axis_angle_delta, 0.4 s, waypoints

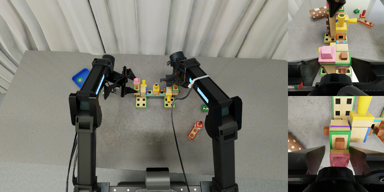R 498 -124 145, 25 0 -97, 1 100 1, 45. L 489 81 151, -3 -76 -65, -100 3 0, 63. Camera 55 30 936, 43 1 -90, -1 -100 -2

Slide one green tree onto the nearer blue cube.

right position: 0.0 0.3 -0.2; rotation: -0.37 -0.31 0.87 0.4; gripper: 4.7
left position: 0.0 0.0 0.0; gripper: 2.3
